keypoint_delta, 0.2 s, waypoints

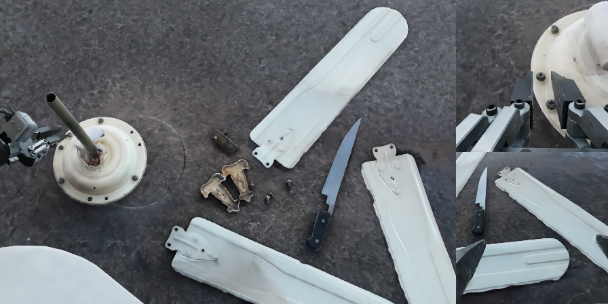R 256 964 31, 36 60 72, 89 3 -46, 101. L -342 1091 448, 54 67 51, 69 0 -72, 17. Camera 1172, 0 94 35, 100 0 0

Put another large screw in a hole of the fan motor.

L498483471490507503494508495
